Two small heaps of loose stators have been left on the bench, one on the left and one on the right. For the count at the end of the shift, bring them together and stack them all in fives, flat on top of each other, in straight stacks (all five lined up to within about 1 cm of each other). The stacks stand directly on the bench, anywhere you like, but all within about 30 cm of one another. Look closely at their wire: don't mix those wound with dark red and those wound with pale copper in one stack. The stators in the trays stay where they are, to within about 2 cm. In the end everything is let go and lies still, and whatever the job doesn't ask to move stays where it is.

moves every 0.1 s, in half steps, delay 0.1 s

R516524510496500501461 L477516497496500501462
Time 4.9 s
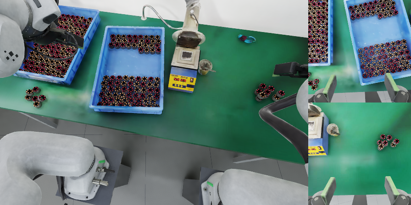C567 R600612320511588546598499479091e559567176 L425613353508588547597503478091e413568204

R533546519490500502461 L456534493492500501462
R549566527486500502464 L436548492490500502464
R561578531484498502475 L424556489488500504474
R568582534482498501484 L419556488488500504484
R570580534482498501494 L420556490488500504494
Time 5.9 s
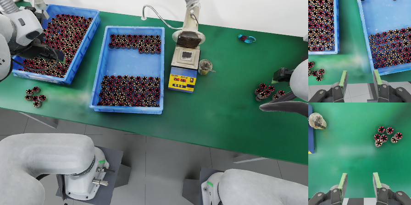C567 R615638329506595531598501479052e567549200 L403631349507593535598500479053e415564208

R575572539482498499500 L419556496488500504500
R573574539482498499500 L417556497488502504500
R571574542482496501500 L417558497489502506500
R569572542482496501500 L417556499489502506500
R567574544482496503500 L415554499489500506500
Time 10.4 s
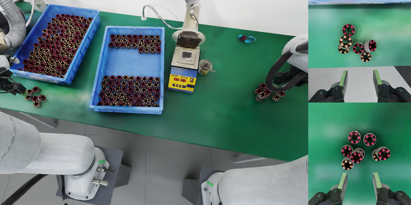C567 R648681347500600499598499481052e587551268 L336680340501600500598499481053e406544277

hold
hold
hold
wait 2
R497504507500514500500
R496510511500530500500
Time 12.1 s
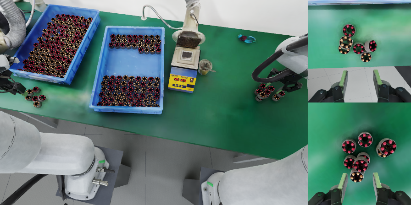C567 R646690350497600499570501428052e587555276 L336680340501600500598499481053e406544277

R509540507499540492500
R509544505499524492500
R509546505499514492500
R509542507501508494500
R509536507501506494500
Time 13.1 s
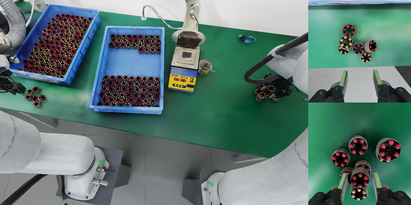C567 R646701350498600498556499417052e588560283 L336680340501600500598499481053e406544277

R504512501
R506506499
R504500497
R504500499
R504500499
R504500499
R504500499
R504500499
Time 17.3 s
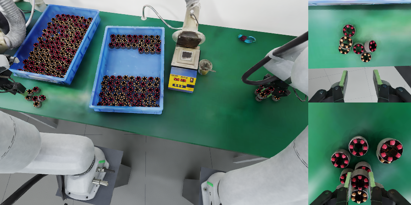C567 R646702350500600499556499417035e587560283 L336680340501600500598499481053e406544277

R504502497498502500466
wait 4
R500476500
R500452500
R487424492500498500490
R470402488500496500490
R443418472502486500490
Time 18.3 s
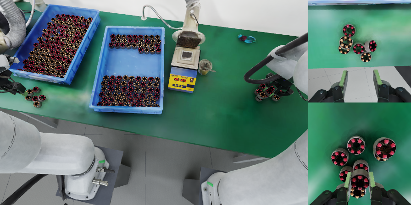C567 R647696350501600498556498417035e586557279 L336680340501600500598499481053e406544277

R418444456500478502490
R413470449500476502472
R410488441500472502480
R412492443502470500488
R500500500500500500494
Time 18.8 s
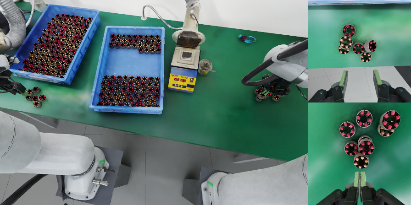C567 R633690342500600496567497426000e582550269 L336680340501600500598499481053e406544277

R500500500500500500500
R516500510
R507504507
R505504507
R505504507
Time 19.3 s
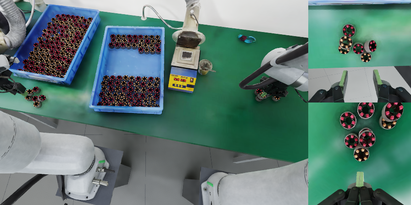C567 R632689341500600497567497426000e582549266 L336680340501600500598499481053e406544277

R521506515500506500540
R536506525500512500540
R552508533500518500540
R561512539502522502540
R561516541502524502533
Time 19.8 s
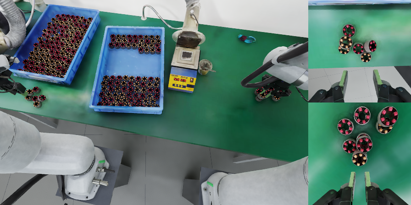C567 R637689343501600497562497422031e583551269 L336680340501600500598499481053e406544277

R561520541500524502524
R557526542500524502515
R553532542500524502506
R538546535500518502500
R522554525500512502500
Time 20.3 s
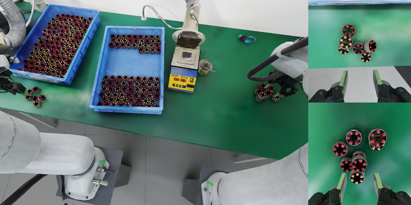C567 R647692348501600498551498414055e585555276 L336680340501600500598499481053e406544277

R511556521500506502500
R505550519
R505542521
R507530521
R507526519506502501500
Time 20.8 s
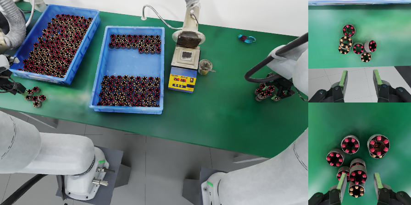C567 R647700348500600495549496413055e587559282 L336680340501600500598499481053e406544277

R507524519506502501500
R507526519506500501500
R507522519506500501500
R507518517506498501500
R504512516506498501500
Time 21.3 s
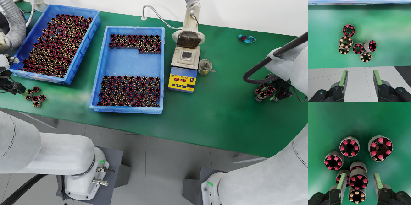C567 R647703348500600496548496412055e587560283 L336680340501600500598499481053e406544277

R504508514506498501500
R502506512506498501500
R502506512506498501500
R502506512506498501500
R502506512506498501500
R502506512506498501500
R502506510
R503506506
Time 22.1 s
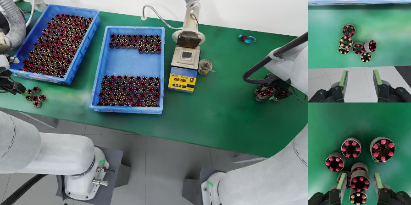C567 R647703349499600498548498412055e588561284 L336680340501600500598499481053e406544277

R502504502
hold
hold
hold
hold
R500500502500500498460
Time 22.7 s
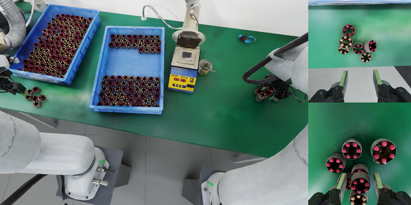C567 R648704349499600498548499413055e588561284 L336680340501600500598499481053e406544277

R500500502500500498460
R500502502500500500460
R498502500500500500460
R498502498498500500466
R498502498498500500466
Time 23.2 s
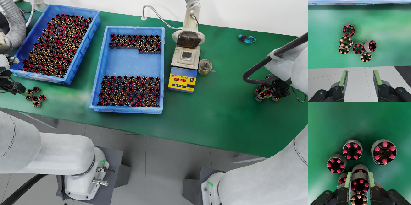C567 R648703350500600499548499413034e588561284 L336680340501600500598499481053e406544277

R498502498498500500466
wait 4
R498476498
R498452498
R484422490
R471396482498496500490
R446406464500486500490
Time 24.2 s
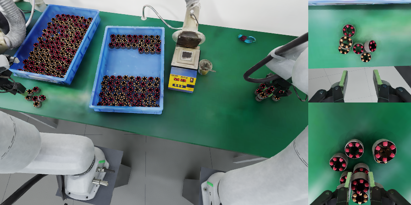C567 R647699351500600498550499413034e587559281 L336680340501600500598499481053e406544277

R421428447500478500490
R415456436500476500490
R408472429498472500490
R410480431500468498490
R420482437502468498490
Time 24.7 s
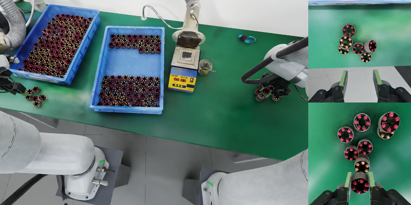C567 R634692344499600496562498421034e583551270 L336680340501600500598499481053e406544277

R418482440504466497490
R414482440506464499490
R419480444506466499490
R414482442506466499490
R412484443506464499490
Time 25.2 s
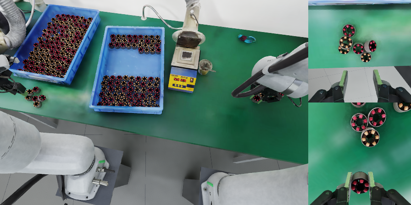C567 R620693335500600496576497435034e580547261 L336680340501600500598499481053e406544277

R417486448506466499490
R415488446506464499490
R413490447508464499490
R419492450508466499490
R417496448508466501490
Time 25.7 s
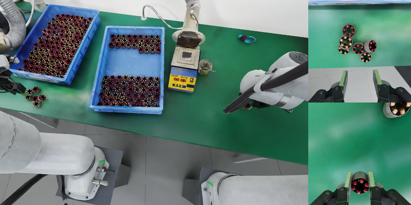C567 R606694326501600496588497452034e578544253 L336680340501600500598499481053e406544277

R419496450506466501490
R424498453506468501490
R444494466506476499490
R451494471506478499490
R460492476506480499490
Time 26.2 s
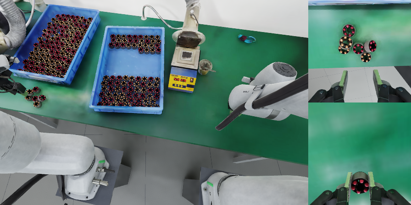C567 R594696319501600496594498467034e577543247 L336680340501600500598499481053e406544277

R460494478506482501490
R464492479506484501490
R469492482506486501490
R472490486508488501490
R474490488508488499490
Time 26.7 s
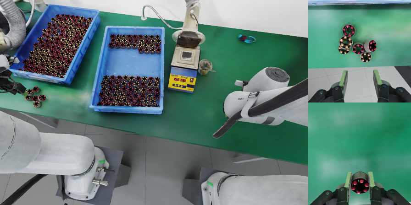C567 R589698315501600496597498475034e576543246 L336680340501600500598499481053e406544277

R474490488506488499490
R474490488506488499490
R478490489506492501490
R485488492506494501490
R489488496506494501490
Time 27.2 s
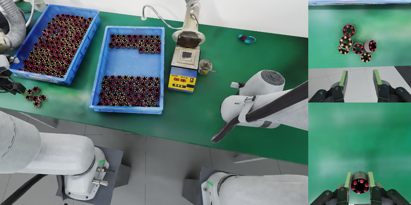C567 R586698314501600496598498479034e576542245 L336680340501600500598499481053e406544277

R491486497506496501490
R492486499506496501490
R492486499506498501490
R492486499506498501490
R491486497506498499490
R491486497506498499490
R491486497506498501490
R492486499506498501490
R492486499506498501490
R492486499506498501490
R491486497506498501490
R491486497506498501490
R493488497
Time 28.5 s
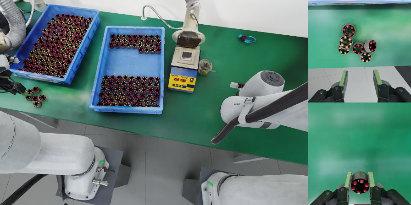C567 R585698314501600497598499480034e576542244 L336680340501600500598499481053e406544277

R495488497
R496490499
R496492499
R496492499
R498492498
R498492498
R498492498
R498492498
R498492498
R497492496
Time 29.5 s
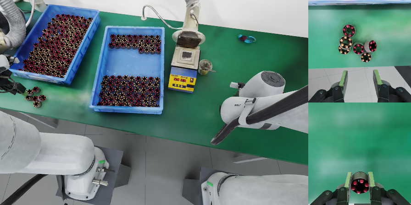C567 R585697314501600498598499480034e576542243 L336680340501600500598499481053e406544277

R497494496
R500496498
hold
hold
hold
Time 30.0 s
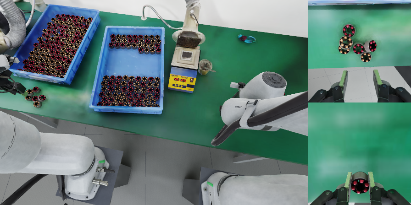C567 R585697313500600499598499481034e576542241 L336680340501600500598499481053e406544278

hold
R501504506 L492504513500514500500
R502506510 L482506527500528500500
R502510514 L474514540500540498500
R502516516 L465522548500544498500
R504520516 L461534548496546499500
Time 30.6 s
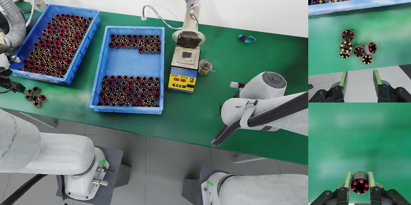C567 R584696314500600500598500481034e576542242 L335680344502600503594499467053e406545281

R505526517 L461544546494548499500
R507530517 L462552542494550499500
R505532517 L466556540493550497500
R507532517 L469562533495550497500
R506534515 L474564528495550497500
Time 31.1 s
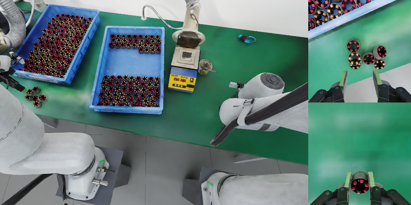C567 R585699315500600501598500482034e576543246 L331687350503600501581499441053e405549295

R506538513 L479568521497536496500
R506540513 L484566517497522496500
R504540512 L486562514498512498500
R504538512 L488556512498506500500
R504536512 L490548512
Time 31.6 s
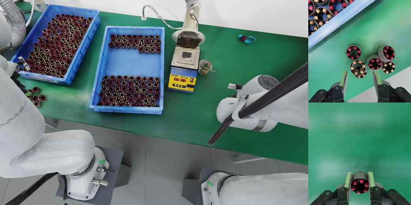C567 R585703315500600500598500481034e575544252 L329696351504600499571497430053e403554303

R502530512 L490538512
R502528512 L490534512
R500528510 L490532512
R498528510 L492532511
R498526510 L491528509
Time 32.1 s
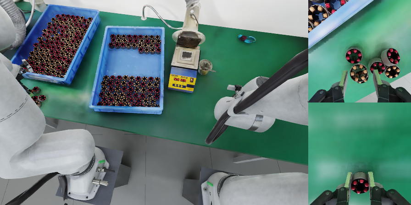C567 R585706316500600500598500481034e574545257 L329700352503600499571497430053e402556306

R499522508 L493524509
R501518506 L493520507
R501516504 L495516507
R500516502 L497514507
R500514502 L497514507
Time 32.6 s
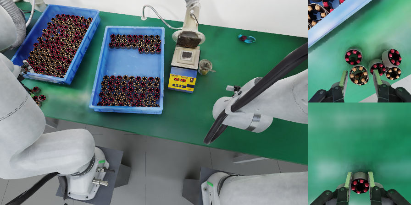C567 R585707316501600500598499482034e573545259 L329701351503600498571497430053e402557307

R498514502 L497514507
R498514502 L497514507
R498514502 L497514507
R500514502 L497514505
R500514502 L495510505
